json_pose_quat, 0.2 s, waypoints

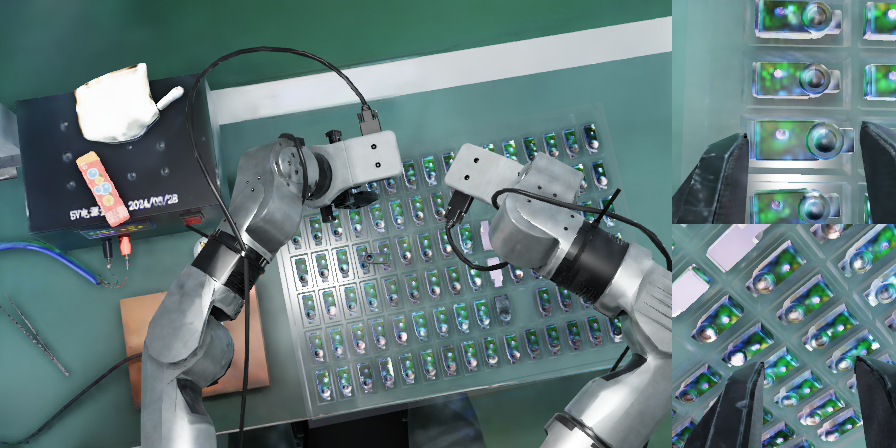R 269 -230 87, 1 -10 -99, 78 -63 8, 28. L 346 -73 33, 2 -57 -82, -100 -4 1, 32. Camera 142 -1 1101, 15 -3 -99, -17 -99 0
{"right": {"position": [0.269, -0.230, 0.087], "rotation": [0.049, 0.902, 0.430, -0.015], "gripper": 0.028}, "left": {"position": [0.346, -0.073, 0.033], "rotation": [0.209, 0.688, -0.661, 0.213], "gripper": 0.032}}

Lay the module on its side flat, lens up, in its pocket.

{"right": {"position": [0.268, -0.230, 0.087]}, "left": {"position": [0.346, -0.072, 0.024], "rotation": [0.204, 0.689, -0.662, 0.212], "gripper": 0.000}}
